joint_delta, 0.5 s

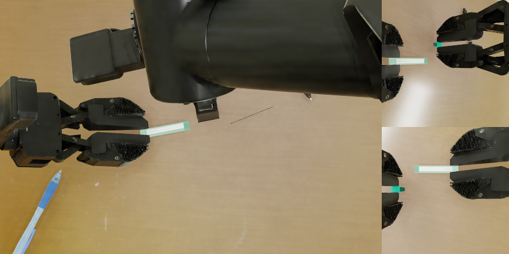R joints -77 -18 113 -87 -31 48 35, 403 -40 23, -2 9 -100, 97 24 1, 9. L joints -4 31 -32 -89 -1 8 -48, 352 45 15, 17 -78 -61, -98 -22 0, 10. Camera 156 -196 846, 24 20 -95, 9 -98 -18

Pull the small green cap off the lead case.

R517508487533535489529496 L500500500499499501500496
